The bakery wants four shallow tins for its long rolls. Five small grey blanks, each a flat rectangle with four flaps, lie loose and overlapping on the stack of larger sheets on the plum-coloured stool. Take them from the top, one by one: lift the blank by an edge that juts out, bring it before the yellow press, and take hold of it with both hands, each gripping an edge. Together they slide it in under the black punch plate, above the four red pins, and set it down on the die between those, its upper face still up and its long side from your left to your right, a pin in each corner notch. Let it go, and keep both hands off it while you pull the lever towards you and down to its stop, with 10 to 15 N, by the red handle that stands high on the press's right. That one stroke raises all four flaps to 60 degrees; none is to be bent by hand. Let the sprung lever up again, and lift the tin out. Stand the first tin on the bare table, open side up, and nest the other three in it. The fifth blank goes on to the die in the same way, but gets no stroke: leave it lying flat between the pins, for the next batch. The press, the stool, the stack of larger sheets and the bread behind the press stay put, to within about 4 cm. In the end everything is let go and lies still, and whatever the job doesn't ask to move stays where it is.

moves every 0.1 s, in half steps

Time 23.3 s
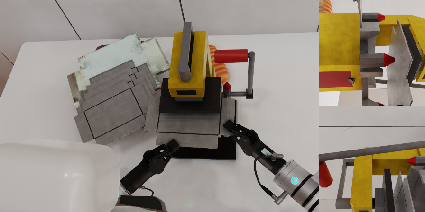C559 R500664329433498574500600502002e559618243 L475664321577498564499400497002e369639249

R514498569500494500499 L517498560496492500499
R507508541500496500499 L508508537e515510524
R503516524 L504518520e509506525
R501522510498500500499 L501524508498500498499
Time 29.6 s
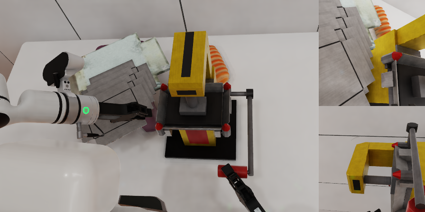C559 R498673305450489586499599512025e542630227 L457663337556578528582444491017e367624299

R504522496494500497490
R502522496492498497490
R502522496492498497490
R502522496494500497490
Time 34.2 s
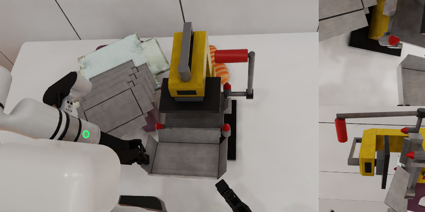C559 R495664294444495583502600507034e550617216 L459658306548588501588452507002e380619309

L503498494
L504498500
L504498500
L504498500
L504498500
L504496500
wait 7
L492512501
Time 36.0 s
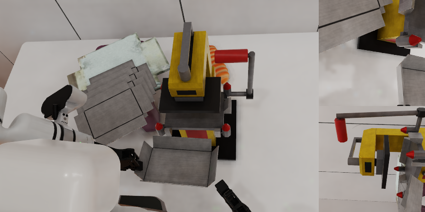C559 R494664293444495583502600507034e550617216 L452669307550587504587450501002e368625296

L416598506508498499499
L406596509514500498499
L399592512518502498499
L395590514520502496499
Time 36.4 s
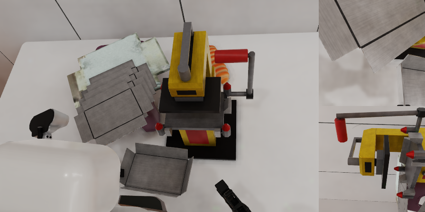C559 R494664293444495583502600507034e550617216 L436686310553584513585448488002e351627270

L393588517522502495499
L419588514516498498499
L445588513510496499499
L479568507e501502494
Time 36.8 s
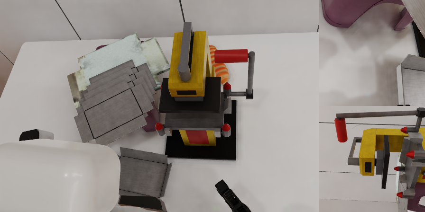C559 R494664293444495583502600507034e550617216 L422703314555580522583448480002e346622254

L490552503e505506505
L498538500
L500532498
L502518496
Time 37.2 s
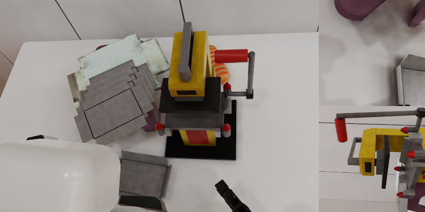C559 R494664293444495583502600507034e550617216 L421710315555580523583448481002e347624255

L502508496
hold
L502502496
L502502496
L500502496
L500502496
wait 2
L498500498500502500514
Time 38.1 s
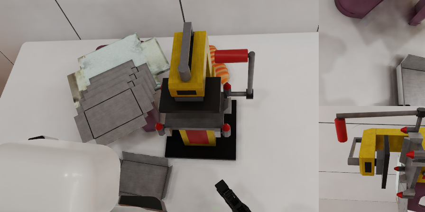C559 R494664293444495583502600507034e550617216 L422710314555580522583448481003e347624255

L498500498500502500513
L492490497500500500510
L483480494
L481458494505490489509
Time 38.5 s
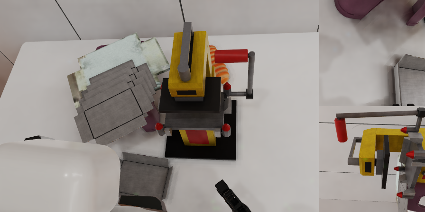C559 R494664293444495583502600507034e550617216 L420707314557579523582446481015e346622253

L479444496508480481509
L492450501509466471506
L509460509512458462500
L518466512511452456500
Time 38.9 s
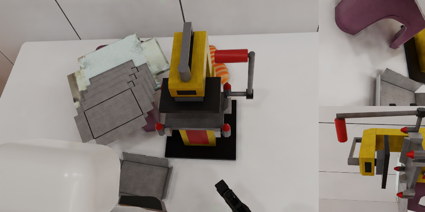C559 R494664293444495583502600507034e550617216 L421697315565562543572431491022e350619237

L516466514511450454500
L518464514511450454500
L520462514511452454500
L518462516511452454500
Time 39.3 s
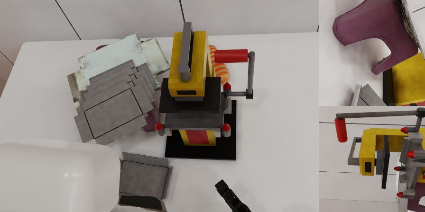C559 R494664293444495583502600507034e550617216 L425689317563537568549413503022e373625220

L516462518513452454500
L516462518513454454500
L516462518515454454500e597512503
L514464516513456458500e565508508
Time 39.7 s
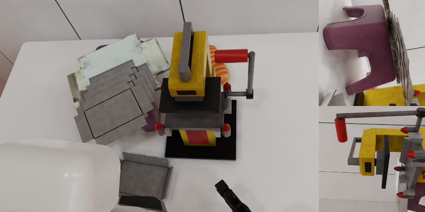C559 R494664293444495583502600507034e550617216 L429682321546512588519402504022e394628217

L516468512511460460500
L507478509509472473500
L504490504504482481500
L500494502501490492500
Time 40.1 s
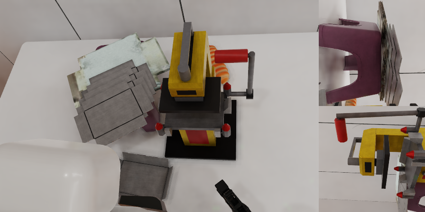C559 R494664293444495583502600507034e550617216 L431677322530500595501400500022e397630220

hold
L496502502
L496500502
hold
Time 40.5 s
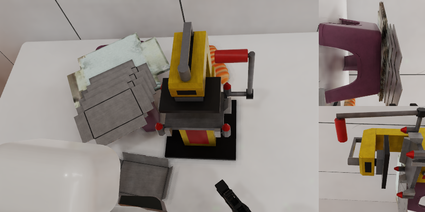C559 R494664293444495583502600507034e550617216 L431677322530500596500400500022e397630220

hold
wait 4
L503500508
L506502517
L512498535
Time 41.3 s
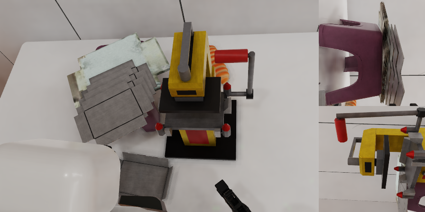C559 R494664293444495583502600507034e550617216 L431678324529501596501400501022e397631220

L516496546
L515496541
L512496531
L508498515502502498478
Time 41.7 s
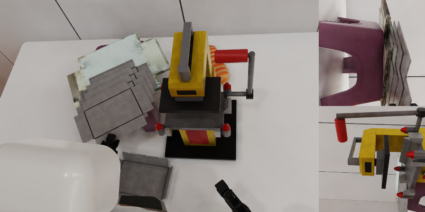C559 R494664293444495583502600507034e550617216 L433678331529501596501400500017e394634224

L505498505502502500478
L502500500500500500489
Le486502504
Le487502506
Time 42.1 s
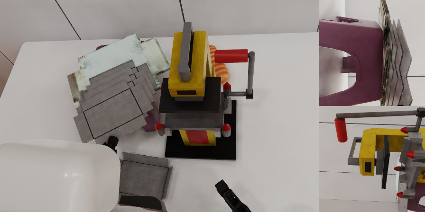C559 R494664293444495583502600507034e550617216 L433678331529500596500400500002e393634225

hold
hold
hold
hold
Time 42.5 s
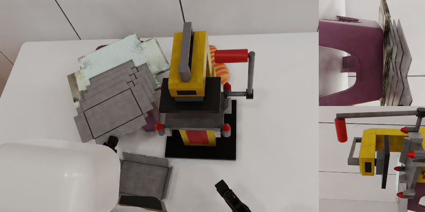C559 R494664293444495583502600507034e550617216 L433678332530500596500400500002e392634225

L500488498
L498476496
L494448487
L496428480502502500499
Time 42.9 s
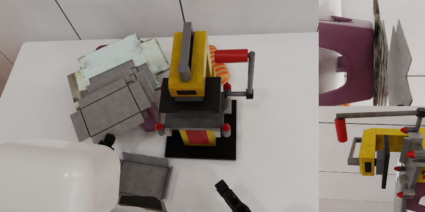C559 R494664293444495583502600507034e550617216 L433673331530501595500400501002e391632222

L521438455504520500499e442464467
L546458432504536502499e416472486
L567484420504548502499
L577496418506550501499
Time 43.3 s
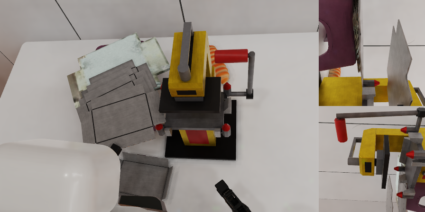C559 R494664293444495583502600507034e550617216 L443664317553498585500400498002e376627219

R495500507 L579506418506552501499
R489500513e493502495 L579504418506554501499
R483498526e494506499 L570502425506548501499
R478498535 L562502432506542501499e471512542
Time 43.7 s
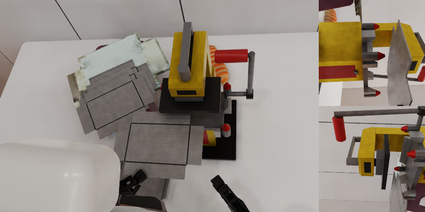C559 R493664296444496583502600507034e549617215 L457665303576496565499400495002e366628228

R479498531500500500484 L543500453504530500499
R487498524500502500484 L527498471504520500499
R493498513500502500489 L512498486502508500499
R497498506 L505498493
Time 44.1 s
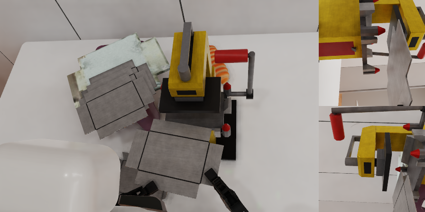C559 R489664300445496583502600507018e549619216 L463665297585495552499400493002e364630232

hold
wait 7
R502502502
R502506502500498502500
R502504502500498502482
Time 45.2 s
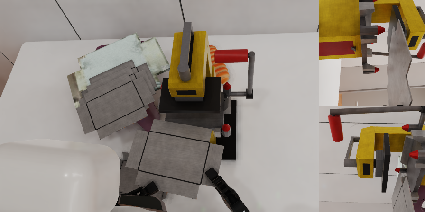C559 R490665301445495583501600506018e549619217 L463665296585495552499400493002e364630232

R498500502502498502482
R503498512502498500491 L505500509
R509498521500496500500 L508498517500498500499
R520496546498492500500 L523496540498494500499
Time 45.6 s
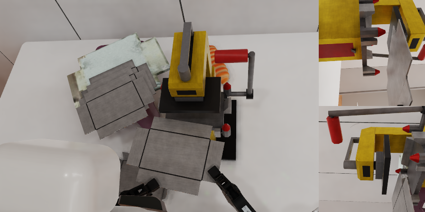C559 R491665304443495582501600506002e551620221 L465665299584496554499400494002e365631233

R528496565498490500500 L531496557498490498499
R536492582500486498499 L540492570498486498499
R539492588498484498499 L543494575498486500499
R535492595500486498499 L540492582498486500499
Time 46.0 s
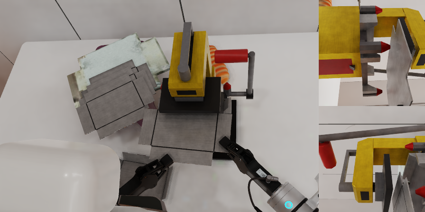C559 R498664320436497576500600504002e557619234 L472664313579496561499400496002e373635235

R529494593500488498499 L534494583496488500499
R520496580498492498499 L525496574496492498499
R514498567498494498499 L517498562496494498499
R507510539 L510510537
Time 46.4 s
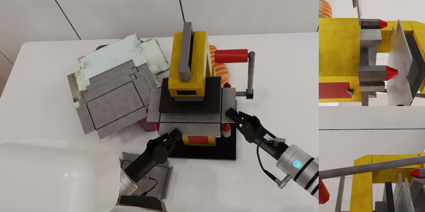C559 R502664335432499573500600502002e558619248 L476664326575498566499400498002e379640240

R502518520 L504518520
R501526506498498500499 L503526506496500500499
R500526504 L502526502
R498520502 L500520502
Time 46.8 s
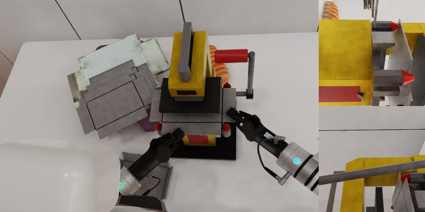C559 R502669337431499572500600501002e556622252 L477669327575499566499400500002e381641242

R498516500498500500499 L500516502
R500508500 L500508502
hold
hold
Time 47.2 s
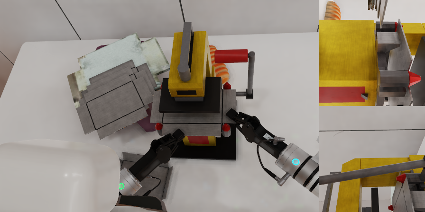C559 R502670337431500572500600500002e554623253 L477670327575499566499400500002e381641243

hold
R500500500500500500519 L500502500500500500516
R500500500500500500519 L500502500500500500516
R511500489500500500515 L489502491498500500513
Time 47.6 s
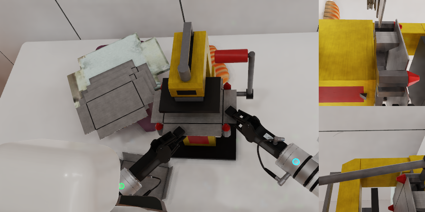C559 R502670337431500572500600500018e555623252 L477669327575499566498400500015e380640242

R519500478 L478504481
R538478463504504500524 L456500467498504514500
R547456454506508499524 L443496462497510527500
R535418476512514501515 L447486476495518543500
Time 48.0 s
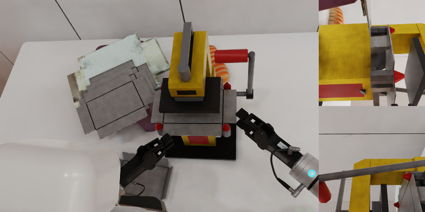C559 R509663330434497575500600504042e559619245 L469668322578509562511401502017e369635241

R516394502516518500500 L461482493492524555500
R506382513516518500500 L468468502495528561500
R505386511516518500500 L470472502495530561500
R498394520514518500500 L472480519495532561500
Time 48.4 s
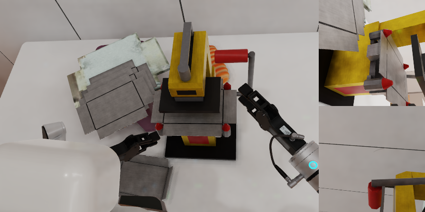C559 R510640333444487582501599517043e564609235 L462664323577545546549413504017e350623267

R491404529512516501500 L475488541497532561500
R475436547506508501500 L479492561501530558500
R465464561 L480496573501528556500
R466482552 L483496564501518542500e562352616
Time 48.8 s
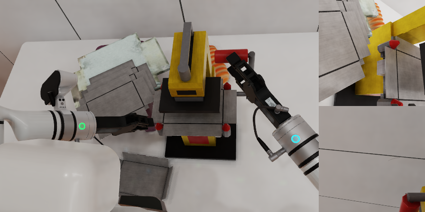C559 R505629342449484584502598520043e564609234 L458663332561573530578437494017e354597307

R474486537 L490492548503510526500e547402559
R488496520 L494500521501506512500
R495496507 L495500513
L494502503
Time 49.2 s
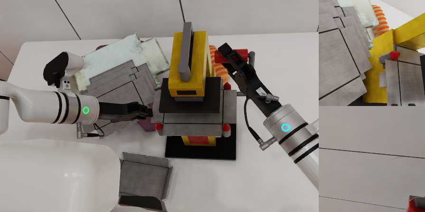C559 R503628346448484584502598520043e563610237 L458663336557577528582443490017e359586313

L496502502
L496502502
L496502502
L496502500
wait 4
R502500500502502500460
R502500500502502500460
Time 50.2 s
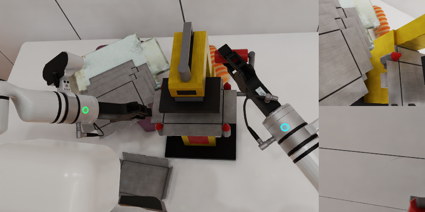C559 R502628346449483584502598521028e563611236 L457663337556578528582444490017e359586313

R499502488500500500469
R497502478500500500475
R494512450500500500475
R491522427498500500475
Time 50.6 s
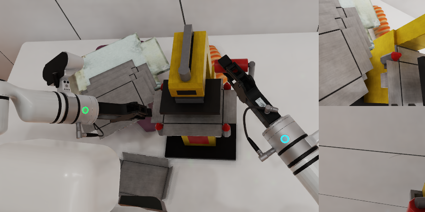C559 R502630340449484584502598520025e562611232 L457663337556578528582444490017e359586313

R489538411
R489550405
R489562411498500500490
R490570417
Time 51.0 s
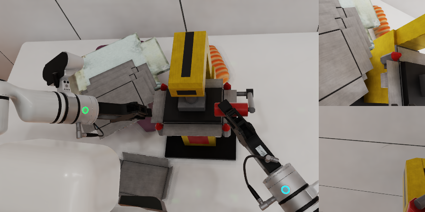C559 R500640322449484584502598519025e558612223 L457663337556578528582444490017e359586313

R492568434
R493566444496500500490
R494570452494500501490
R495576454492500501490
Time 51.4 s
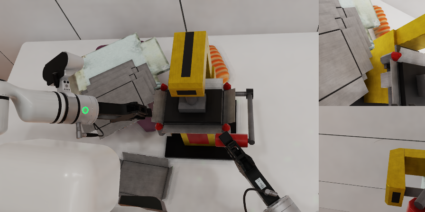C559 R498652312449484585501598519025e553618221 L457663337556578528582444490017e359586313

R497582460488500499490
R498584464486500500490
R499584472488500499490
R499580478490500499490
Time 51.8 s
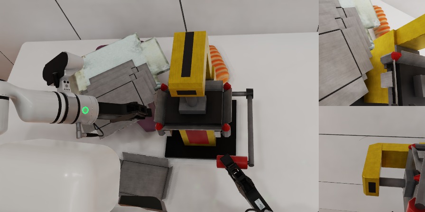C559 R498665307449488585500599514025e547624222 L457663337556578528582444490017e359586313

R500568484492500497490
R501558490492500497490
R501548492494500497490
R501544494494500497490
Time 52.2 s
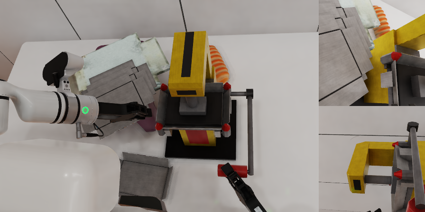C559 R498673305449490585499599512025e542629225 L457663337556578528582444490017e359586313

R502530496
R502526496494502497490
R502524496494502497490
R504524496494500497490
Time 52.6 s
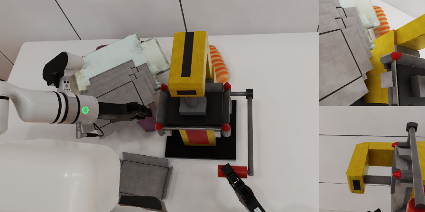C559 R498673305449489585499599512026e541630226 L457663337556578528582444490017e359586313

R502524496494500497490
R502524496493500495490
R502524496493500495490
R502524496493500495490
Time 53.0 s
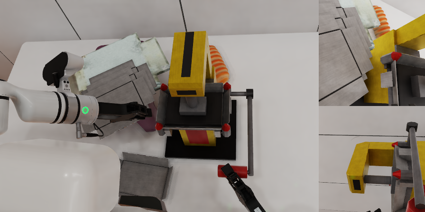C559 R498673305449489585499599512026e541631227 L457663337556578528582444490017e359586313

R502524496493500495490
R502526496494500497490
R502526496494500497490
R502526496491500495490
R502526496491500495490
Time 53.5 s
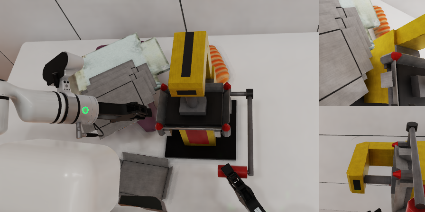C559 R498673305449489585498599512026e541631227 L457663337556578528582444490017e359586313

R502526496493500495490
R502526496493500495490
R502526496493500495490
R502526496493500495490
R502526496493500495490
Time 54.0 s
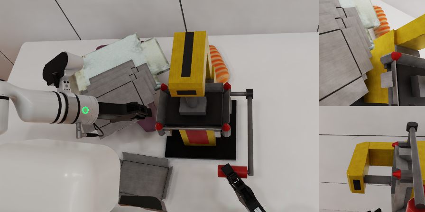C559 R498673305449488585498599513026e541630226 L457663337556578528582444490017e359586313

R502512498493500495490
R502498498493500495490
R503460506500500496490
R504422514506500497490
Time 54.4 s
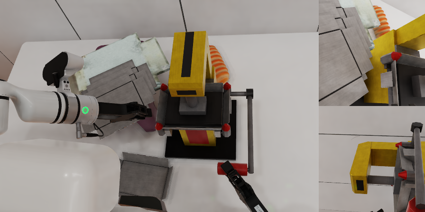C559 R498668306449490585501599512025e546625223 L457663337556578528582444490017e359586313

R504396534510500497490
R506386548512500497490
R508390568508500497490 L504506504
R509400579 L509510505
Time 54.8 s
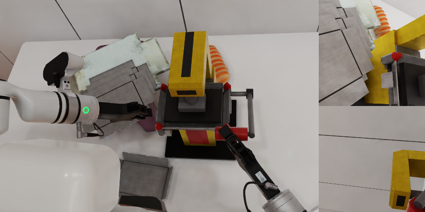C559 R499647315449485585501598519025e555615220 L457663337556578528582444490017e359586313

R511412595502500498490 L517520506
R510424604 L521526510
R512444601504500500490 L523530509
R511460595 L527530509
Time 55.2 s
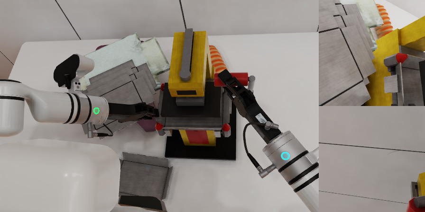C559 R501631338449484584502598520025e562610230 L461669339556578528583444491017e362591315

R508476568 L523522505
R505486544 L519516504
R502492520502500500517 L510506503500500500483
R501496506502500500517 L506500501500500500483
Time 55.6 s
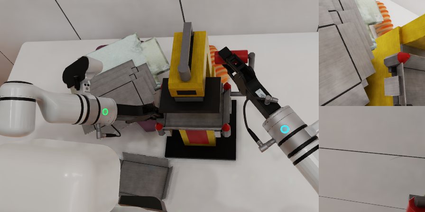C559 R502628345449483584502598520032e563611236 L463672340556578528582444491005e365594315

R502498500502500500515 L502498500500500500492
hold
hold
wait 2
R507502489 L500492500500500504499
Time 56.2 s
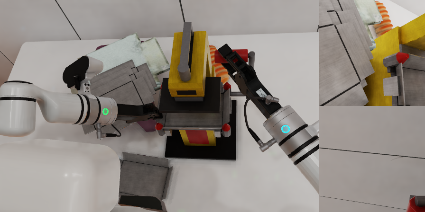C559 R503628345449483584502598521041e563610236 L463671340556578528583445491002e366593316

R513504476 L500484502501500506499
R526518447498500498492 L502470502497500508499
R533528424496500498492 L502462502493500509499
R517556405494500499495 L501460494485502506499
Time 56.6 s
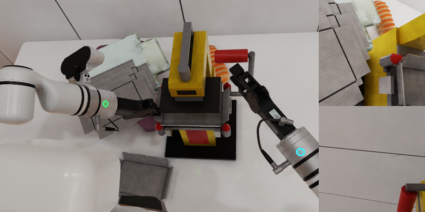C559 R507630336448483584502598521034e564607230 L463667339551582526586449493002e369587318

R496574396492498499500 L501458490478502503499
R481584391488498501500 L499468476476498501499
R481582393490498501500 L500476464478498501499
R477584392490498499500 L497484440482500502499
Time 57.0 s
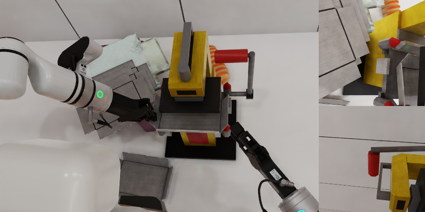C559 R504648312446489584502599514034e558610220 L462662332549587510587451502002e370579319

R477584394488498499500 L496480430484500500499
R479574404490498501500 L497480420486502500499
R482566416492498501500 L495482422488500499499
R487546443 L495488422494502501499e496506498
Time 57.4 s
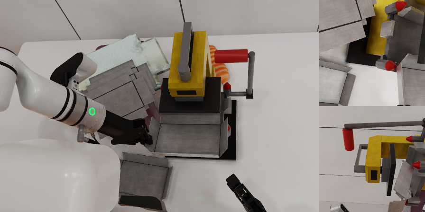C559 R500662294445494583502600508034e551615215 L460659316548588502588452508002e369577319

R492530465496500500500 L495492426e498512500
R496510484 L499496444
R497504492 L501496462
L504496485
